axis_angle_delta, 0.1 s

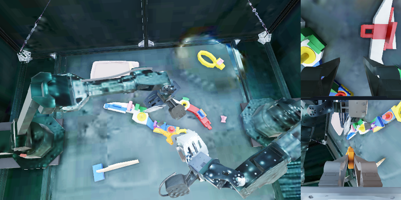R -74 -48 237, 58 51 -63, -54 -33 -77, 10. L 117 -32 41, -1 2 -100, 51 -86 -2, 46. Camera -168 27 795, 37 -3 -93, -9 -100 -1

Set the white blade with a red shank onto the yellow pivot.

right gripper: 0.0
left position: 1.4 -1.9 0.8; rotation: -0.79 -0.62 0.00 1.5; gripper: 4.7
